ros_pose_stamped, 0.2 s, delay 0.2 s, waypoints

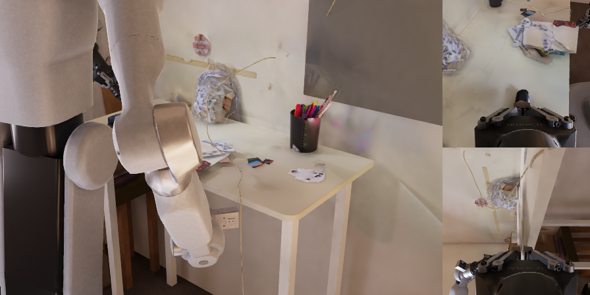R 224 -214 13, 84 54 0, 0 -1 -100, 6. L 451 116 95, -2 -64 -77, -100 4 0, 0. Camera -837 -779 596, 84 38 -39, 41 -91 0
right_pose: {position: {x: 0.2236, y: -0.2143, z: 0.0125}, orientation: {x: -0.623, y: 0.338, z: -0.341, w: 0.618}}
right_gripper: {position: 0.0059}
left_pose: {position: {x: 0.4509, y: 0.1160, z: 0.0951}, orientation: {x: 0.652, y: -0.676, z: 0.237, w: 0.247}}
left_gripper: {position: 0.0000}

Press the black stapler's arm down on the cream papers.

right_pose: {position: {x: 0.2237, y: -0.2153, z: 0.0210}, orientation: {x: -0.620, y: 0.340, z: -0.343, w: 0.618}}
right_gripper: {position: 0.0000}
left_pose: {position: {x: 0.4510, y: 0.1157, z: 0.0951}, orientation: {x: 0.656, y: -0.674, z: 0.235, w: 0.246}}
